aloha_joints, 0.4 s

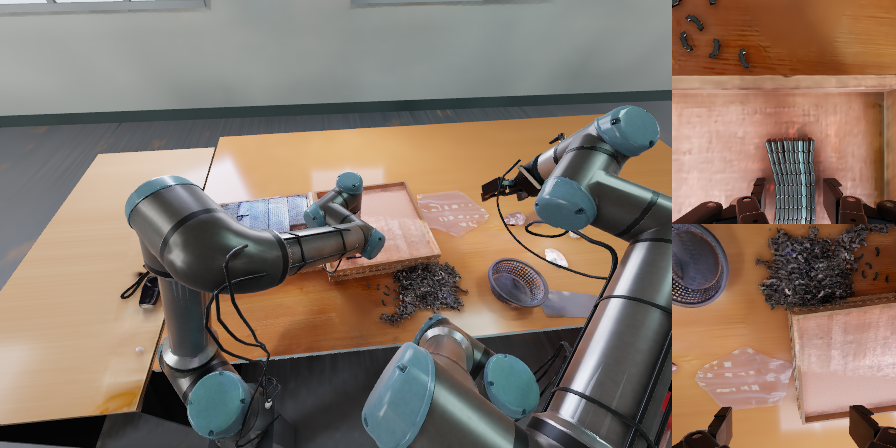R joints 46 -126 111 -94 -70 -41, 375 -365 412, 46 4 -89, 0 100 4, 87. L joints 44 -70 106 -126 -90 -52, 483 -1 77, 0 0 -100, -11 99 0, 48. Camera -118 69 925, 64 -3 -76, -6 -100 -1
[0.764, -1.227, 1.857, -2.202, -1.572, -0.915, 0.54, 0.796, -2.196, 1.943, -1.641, -1.217, -0.712, 1.00]

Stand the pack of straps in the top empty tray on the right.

[0.765, -1.243, 1.848, -2.180, -1.576, -0.914, 0.54, 0.796, -2.196, 1.943, -1.641, -1.217, -0.712, 1.00]
